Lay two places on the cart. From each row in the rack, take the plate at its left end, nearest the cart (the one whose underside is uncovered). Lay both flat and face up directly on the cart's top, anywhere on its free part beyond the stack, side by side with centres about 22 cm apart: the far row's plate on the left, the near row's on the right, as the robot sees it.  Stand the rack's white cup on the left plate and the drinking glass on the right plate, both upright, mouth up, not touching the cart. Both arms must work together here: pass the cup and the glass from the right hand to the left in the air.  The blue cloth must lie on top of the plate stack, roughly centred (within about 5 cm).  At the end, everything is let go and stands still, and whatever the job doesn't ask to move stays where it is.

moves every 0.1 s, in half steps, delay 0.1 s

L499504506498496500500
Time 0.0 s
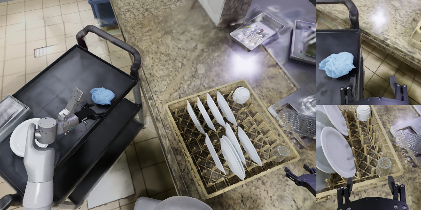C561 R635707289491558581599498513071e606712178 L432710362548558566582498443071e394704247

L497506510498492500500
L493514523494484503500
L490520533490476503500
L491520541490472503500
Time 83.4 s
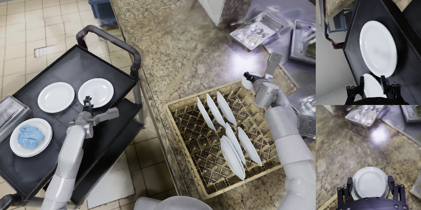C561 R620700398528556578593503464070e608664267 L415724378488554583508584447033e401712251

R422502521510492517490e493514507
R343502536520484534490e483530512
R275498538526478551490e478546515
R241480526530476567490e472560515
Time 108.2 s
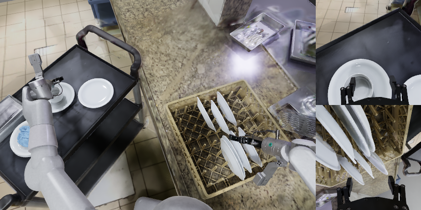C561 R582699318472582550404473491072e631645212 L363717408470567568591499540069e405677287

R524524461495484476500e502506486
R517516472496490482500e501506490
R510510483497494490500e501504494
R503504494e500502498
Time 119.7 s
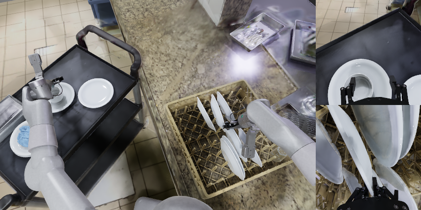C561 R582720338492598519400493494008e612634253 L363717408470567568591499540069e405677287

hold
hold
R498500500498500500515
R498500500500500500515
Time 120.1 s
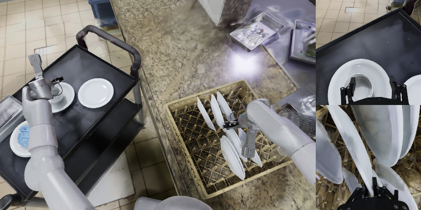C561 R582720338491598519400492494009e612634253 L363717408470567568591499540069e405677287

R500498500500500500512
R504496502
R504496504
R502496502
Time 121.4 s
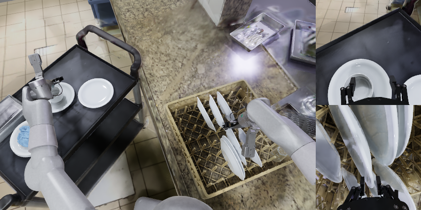C561 R581719338491598518401492494023e612634253 L363717408470567568591499540069e405677287

R504476496
R504476496
R503474494
R504472496
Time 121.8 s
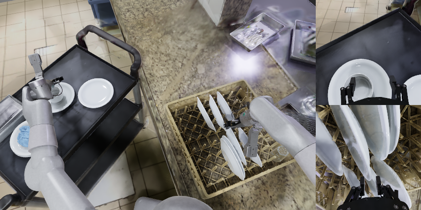C561 R581714337491598518401492494023e611631251 L363717408470567568591499540069e405677287

R504472496
R504472496
R502482498
R502492500
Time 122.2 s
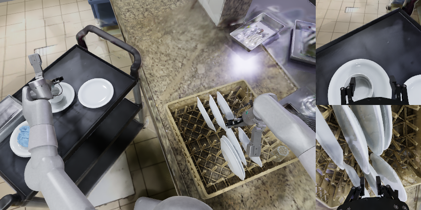C561 R581708336491598518401492494023e611629250 L363717408470567568591499540069e405677287

Re506508499
Re506508501
R500504500
R500504500
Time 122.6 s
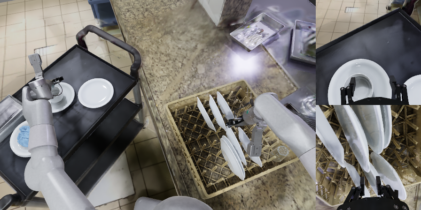C561 R582708336491598519401492493023e612629250 L363717408470567568591499540069e405677287

R502504500
hold
hold
hold
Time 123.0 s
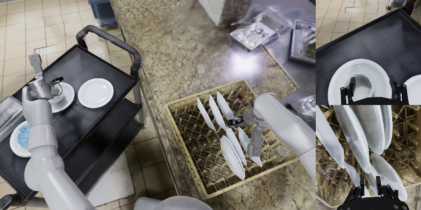C561 R582708335491598518401492494023e612629250 L363717408470567568591499540069e405677287

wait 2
R496498502500502502500e500500500
R481498506503504508500e502502500
R461496511504508518500e504504498
R441494513505510528500e506506497
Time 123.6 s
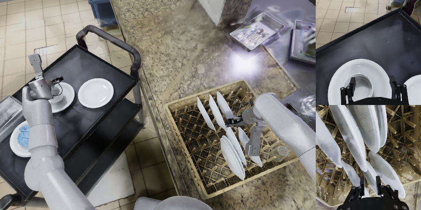C561 R579708337487597520401488496023e612630250 L363717408470567568591499540069e405677287

R428488518508514535500e510510497
R416478524507520543500e512512497
R413466530508524549500e512514497
R414456538508530553500e514516496
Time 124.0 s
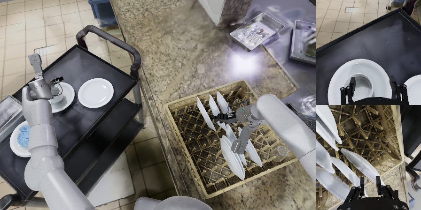C561 R563703341464589528408460507023e614632249 L363717408470567568591499540069e405677287

R418444542505534558500e515518494
R431434548503538562500e515520494
R450428554501544562500e515520492
R470426558499548563500e517520492
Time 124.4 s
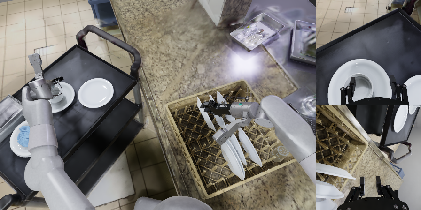C561 R547690352440566545439426526023e616635248 L363717408470567568591499540069e405677287

R491428559495552561500e517522490
R515440559489554560500e517524490
R534454554485556558500e517524490
R554476548478556555500e517522488
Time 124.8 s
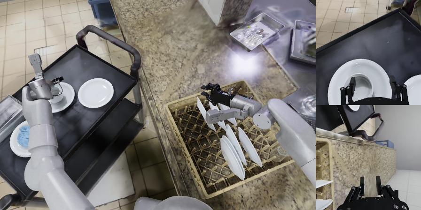C561 R547675365438540567491411545023e620639246 L363717408470567568591499540069e405677287

R565496537474556551500e517522488
R571518524469556546500e517522486
R569538508465552542500e515522486
R566554494462546539500e515522486
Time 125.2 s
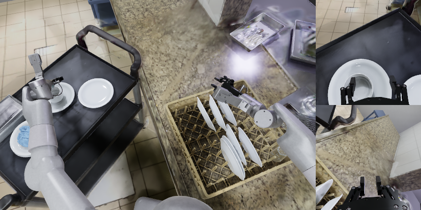C561 R561676372456536582543428554023e623644244 L363717408470567568591499540069e405677287

R558568479457542533500e513520486
R548576464455538529500e513520486
R537576454457532525500e511518487
R526576445458528521500e511516487
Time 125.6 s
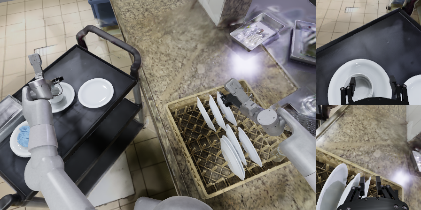C561 R573689367471553579574460554023e625647241 L363717408470567568591499540069e405677287

R515570438460522517500e509514489
R507562437461516514500e507514489
R503552439465512514500e507512491
R498542444471510511500e505510491
